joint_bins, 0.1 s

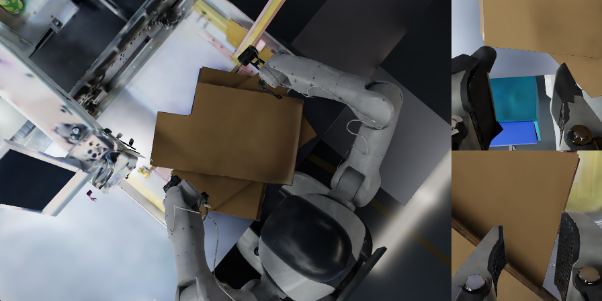R joints -112 52 104 -94 49 22 59, 446 -376 137, 12 -9 -99, -9 -99 8, 32. L joints -64 -78 62 -102 -80 23 -62, 332 144 137, -24 2 -97, -10 -100 0, 32. Camera 349 -16 1540, 3 -4 -100, -77 -64 0

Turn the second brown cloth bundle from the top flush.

131 126 125 123 129 133 126 68 132 126 129 135 133 122 124 68
